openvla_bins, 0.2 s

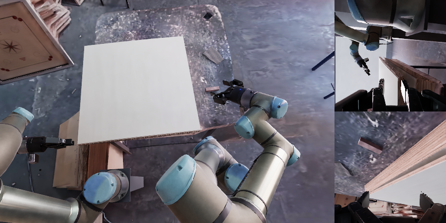R 245 -117 914, -52 -34 78, -75 63 -22, 88. L -471 150 900, 98 -4 19, -16 40 90, 34. Camera 1012, 0 -34 -94

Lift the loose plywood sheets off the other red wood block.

128 128 128 128 128 128 254 128 129 131 129 134 124 95
